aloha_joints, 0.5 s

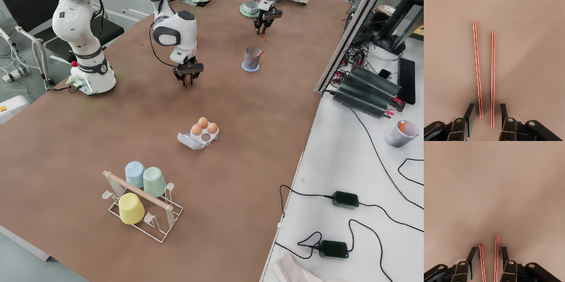R joints 32 14 0 -151 2 165 78, 356 -304 12, 0 0 -100, -74 -67 0, 36. L joints 0 29 -18 -125 19 152 12, 523 352 12, -1 0 -100, -69 -72 0, 36. Camera 848 -1139 871, -21 54 -82, 89 44 6
[0.002, 0.511, -0.307, -2.184, 0.339, 2.654, 0.212, 0.41, 0.550, 0.244, 0.003, -2.642, 0.038, 2.889, 1.359, 0.41]

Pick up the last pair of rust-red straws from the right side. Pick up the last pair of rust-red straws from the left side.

[0.002, 0.512, -0.306, -2.184, 0.340, 2.655, 0.212, 0.38, 0.550, 0.240, 0.003, -2.643, 0.045, 2.888, 1.353, 0.38]
